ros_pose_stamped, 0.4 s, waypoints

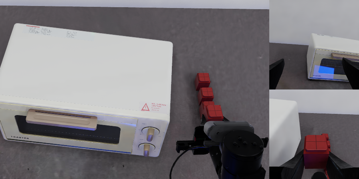R 403 -248 200, 92 2 -38, 2 -100 0, 31. L 244 265 273, 97 -23 -4, -22 -95 20, 93. Camera -2 -6 921, 55 -10 -83, -5 -99 9
right_pose: {position: {x: 0.4031, y: -0.2479, z: 0.1997}, orientation: {x: -0.832, y: -0.008, z: -0.555, w: 0.005}}
right_gripper: {position: 0.0306}
left_pose: {position: {x: 0.2438, y: 0.2647, z: 0.2728}, orientation: {x: 0.722, y: -0.012, z: 0.675, w: 0.151}}
left_gripper: {position: 0.0932}

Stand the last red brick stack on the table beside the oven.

right_pose: {position: {x: 0.3916, y: -0.3015, z: 0.0866}, orientation: {x: -0.827, y: 0.012, z: -0.562, w: -0.005}}
right_gripper: {position: 0.0000}
left_pose: {position: {x: 0.2437, y: 0.2647, z: 0.2730}, orientation: {x: 0.722, y: -0.012, z: 0.676, w: 0.151}}
